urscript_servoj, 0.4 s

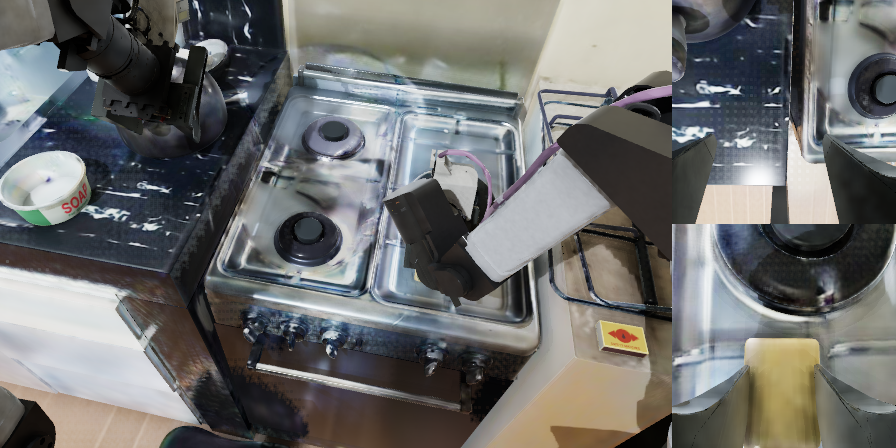R joints 40 118 46 23 40 33, 367 -128 -48, 80 -17 -58, -18 -98 4, 43. L joints -8 98 83 -41 1 2, 413 252 149, 55 -9 -83, -17 -99 -1, 79. Camera -80 8 548, 64 3 -77, 3 -100 -1
servoj([0.6910, 2.0608, 0.8039, 0.4101, 0.6922, 0.5798]) # right
rq_move(129) # right
servoj([-0.1358, 1.7169, 1.4503, -0.7105, 0.0155, 0.0344]) # left
rq_move(25) # left

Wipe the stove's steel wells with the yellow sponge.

servoj([0.7689, 2.1115, 0.9306, 0.3398, 0.6367, 0.6786]) # right
rq_move(165) # right
rq_move(23) # left
